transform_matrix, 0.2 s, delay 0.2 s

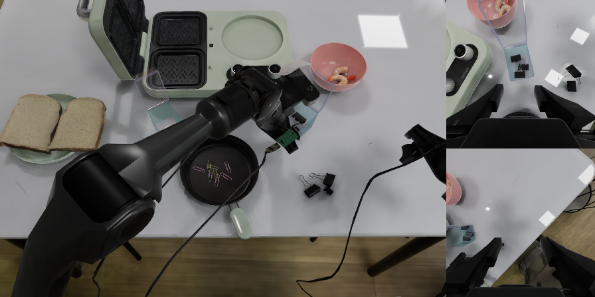R 248 -338 144, 22 -7 -97, -77 -63 -13, 70. L 392 -102 77, 30 -30 -90, -86 -49 -13, 55. Camera 17 10 680, 47 0 -88, -1 -100 0
right matrix: 0.602 -0.768 0.217 0.248 -0.775 -0.628 -0.070 -0.338 0.190 -0.126 -0.974 0.144; gripper: 0.070
left matrix: 0.402 -0.864 0.303 0.392 -0.819 -0.487 -0.303 -0.102 0.409 -0.126 -0.904 0.077; gripper: 0.055

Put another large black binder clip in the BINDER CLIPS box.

right matrix: 0.602 -0.768 0.216 0.248 -0.775 -0.628 -0.071 -0.338 0.190 -0.125 -0.974 0.144
left matrix: 0.142 -0.955 0.261 0.366 -0.950 -0.206 -0.236 -0.052 0.279 -0.215 -0.936 0.080; gripper: 0.057
